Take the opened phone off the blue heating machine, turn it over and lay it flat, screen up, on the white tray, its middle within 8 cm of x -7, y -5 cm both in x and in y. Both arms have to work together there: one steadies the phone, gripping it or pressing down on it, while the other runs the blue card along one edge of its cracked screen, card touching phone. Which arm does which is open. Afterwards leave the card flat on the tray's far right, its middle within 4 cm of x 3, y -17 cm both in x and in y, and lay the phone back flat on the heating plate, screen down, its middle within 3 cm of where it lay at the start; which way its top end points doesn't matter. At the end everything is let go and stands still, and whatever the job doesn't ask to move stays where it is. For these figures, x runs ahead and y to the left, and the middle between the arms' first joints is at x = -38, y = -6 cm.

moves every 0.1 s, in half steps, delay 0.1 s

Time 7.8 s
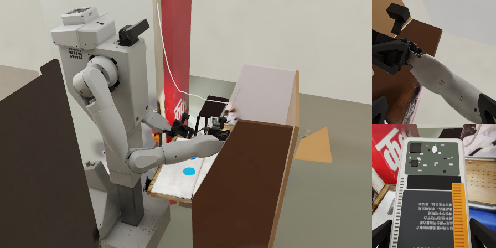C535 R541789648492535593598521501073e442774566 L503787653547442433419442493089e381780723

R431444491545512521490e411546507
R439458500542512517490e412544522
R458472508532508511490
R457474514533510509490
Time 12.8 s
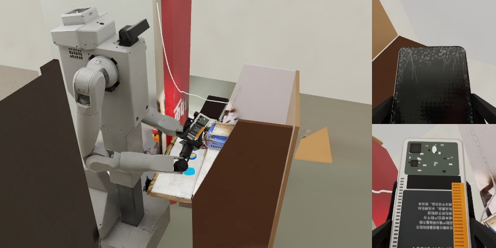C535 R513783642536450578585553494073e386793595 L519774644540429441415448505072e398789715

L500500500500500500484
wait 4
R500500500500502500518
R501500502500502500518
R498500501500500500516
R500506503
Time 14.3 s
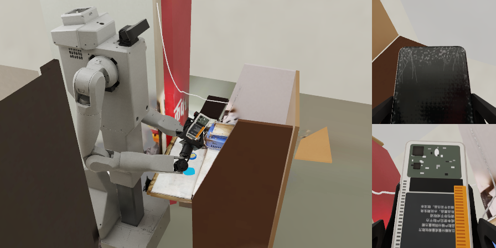C535 R513783641536449578585552495089e385793594 L519774644540429441415448505072e398789715

R476556438480512501500
R467582449466520502500
R465596469456526502500
R463598473453530502500 L489502496505496493490
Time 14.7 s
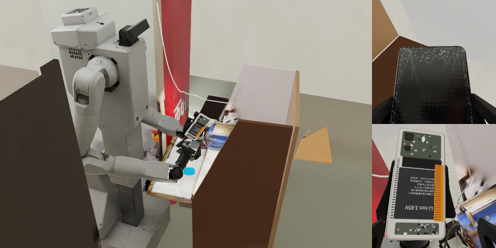C535 R510794630545463581584549476089e379792588 L519774644540429441415448505072e398788715

R462596469453530502500 L480504491510492490490
R468590469451530503500 L465510482523486484490
R476586473449530507500 L454512478535480483490
R489572493453528515500 L451518478545478482490
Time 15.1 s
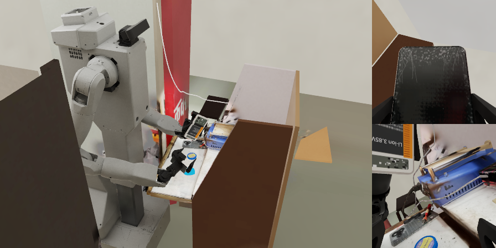C535 R505814624564492576573536443089e365789586 L515775642538433436410456492072e395787716

R498560510455528518500 L455518479547478483490
R498548520458528521500 L464518488550478483490
R497542518459528520500 L467518493552478484490
R492538512462528520500 L472518500549478484490
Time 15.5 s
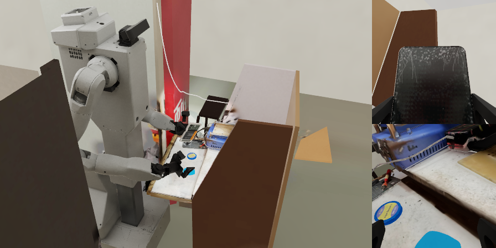C535 R505827624578525558554521418089e357787589 L507780637542454422409475466072e385783720

R488536504462528520500e474494554 L477518506544480485490
R488520502473520514500 L483512508531484491490
R491510505483512508500 L489506509521490494490
R495504504493504503500 L497500502507494497490
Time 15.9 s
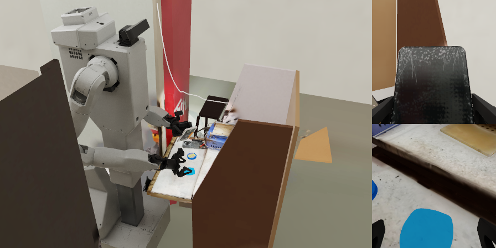C535 R503833624582545536537506408089e353786597 L502784638547474416412495452072e377778723

L502496503
R500498497 L504494502
R500498497 L503494500
R500498497 L504494502
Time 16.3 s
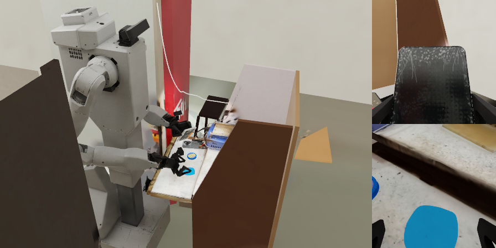C535 R502834625581547535537505407089e352786599 L502784638548476416413498451072e376778723

L503496500
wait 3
R502506503
R505512506
R510526512
R512536516
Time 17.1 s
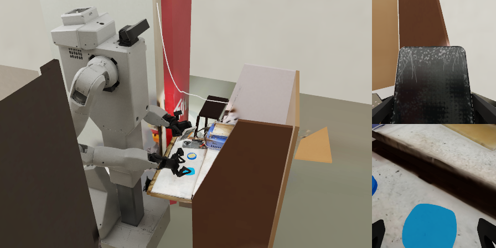C535 R502835625581547534536505407089e352786599 L502784638549475416413497450072e376778723

R514534517
R511528514
R508524507
R504520505
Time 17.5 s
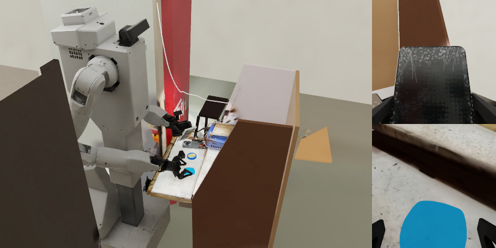C535 R504841627581547534536505407089e355787600 L502784638549475416413497450072e376778723

R502516503
R502514503
R502510503
R501510502
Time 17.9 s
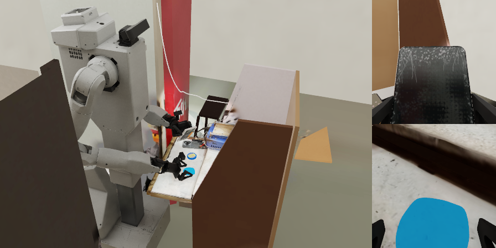C535 R504844627582546534536504407089e356788600 L502784638549475416413497450072e376778723

R500510503
R498510504
R498508504
R498508504
R497508502
